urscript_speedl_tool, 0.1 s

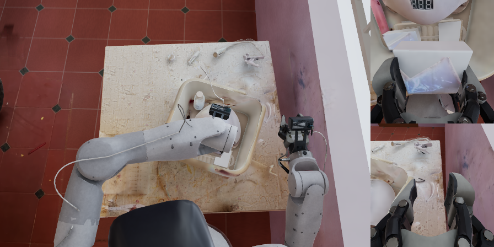R 351 986 403, -2 23 97, 100 0 3, 41. L 93 1037 322, 6 98 19, 95 0 -31, 81. Camera 1206, -1 93 36, 100 1 0

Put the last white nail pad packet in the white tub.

speedl(in_tool([0.000, 0.000, 0.000, 0.00, 0.00, 0.00]), a=5) # right
rq_move(174) # right
speedl(in_tool([-0.046, 0.154, 0.067, -0.03, -0.02, 0.03]), a=5) # left
rq_move(123) # left
